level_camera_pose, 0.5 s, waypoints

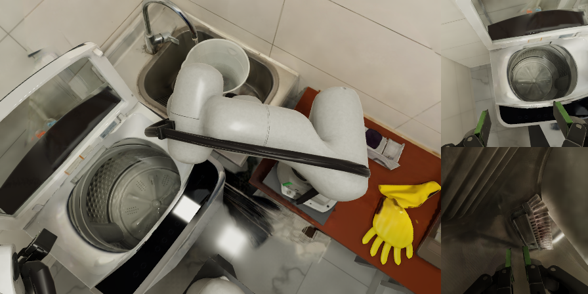R 84 1161 502, 26 89 36, -26 -29 92, 18. L -353 532 -52, -41 87 28, 61 3 79, 87. Camera 1052, 0 96 28, 100 0 0
R521790376526589536474471592018 L412633237459587528561503579087

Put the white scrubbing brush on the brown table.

R522793381527587542443479580017 L412633237459587528561503579088
